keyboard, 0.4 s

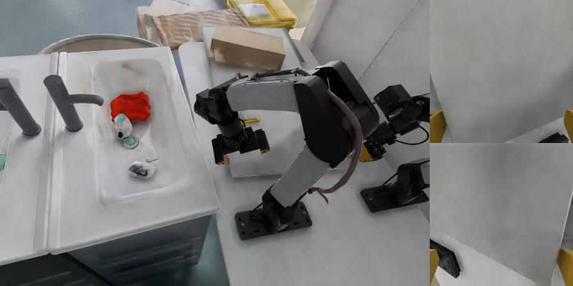R 467 604 431, -57 82 -8, 82 57 6, 94. L 150 611 403, 40 91 5, 91 -41 12, 94. Camera 663, 9 81 58, 99 -11 0

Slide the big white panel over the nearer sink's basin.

R> r14 s5 i4 j3 L> a3 r13 s1 e1
